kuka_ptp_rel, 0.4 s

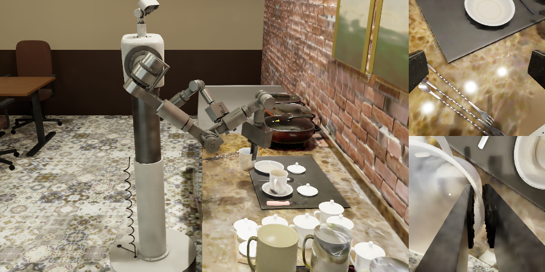R joints 141 -88 -92 -71 11 125 -20, 502 -275 159, -6 10 -99, 43 -90 -12, 7. L joints -86 -113 130 -121 14 90 6, 469 78 178, 49 -45 -75, -59 -80 10, 94. Torso joints 380. Base. Head -25 49. Camera -18 -2005 922, 15 93 -34, 99 -16 0

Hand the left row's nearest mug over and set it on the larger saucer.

R: PTP_REL {A1 -1.68, A2 -10.82, A3 2.61, A4 1.68, A5 -9.78, A6 -6.08, A7 24.55}
R: GRIP(0.0)
L: PTP_REL {A1 2.21, A2 5.86, A3 9.55, A4 9.07, A5 -3.26, A6 -23.19, A7 -1.00}
SET_base({forward 0.1, left 0.0, turn_left 0.08})
